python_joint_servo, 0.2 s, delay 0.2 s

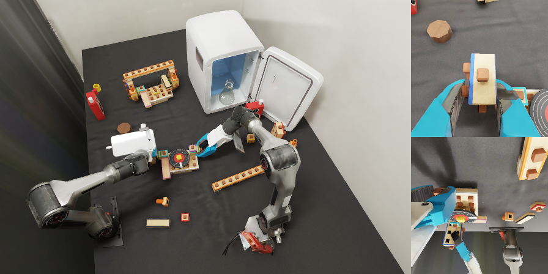R joints -1 105 -74 34 61 -140, 322 -46 43, -6 50 -87, -99 -12 0, 29. L joints 21 78 -46 46 52 50, 300 177 91, 63 11 -77, 14 -99 -2, 41. Camera -191 -45 1030, 51 -3 -86, -3 -100 1
right.servo_j([-0.019, 1.828, -1.284, 0.595, 1.061, -2.435])
right.gripper.move(0.029)
left.servo_j([0.375, 1.357, -0.803, 0.798, 0.905, 0.879])
left.gripper.move(0.041)

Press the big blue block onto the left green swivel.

right.gripper.move(0.000)
left.servo_j([0.363, 1.372, -0.821, 0.795, 0.908, 0.870])
left.gripper.move(0.000)
